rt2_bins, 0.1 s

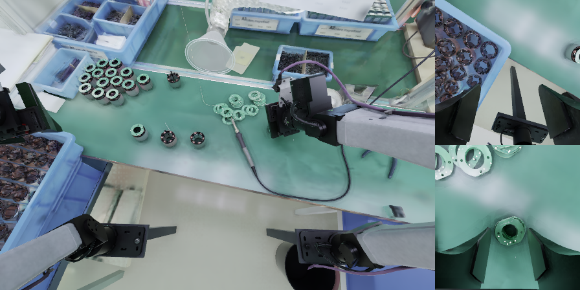R 348 -180 30, 57 19 -80, 33 -94 1, 53. L 238 445 181, 46 17 -87, 34 -94 0, 84. Camera 52 1 556, 39 3 -92, 3 -100 -2

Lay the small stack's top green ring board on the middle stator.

0 128 127 130 128 128 128 101 128 128 128 128 128 128 6
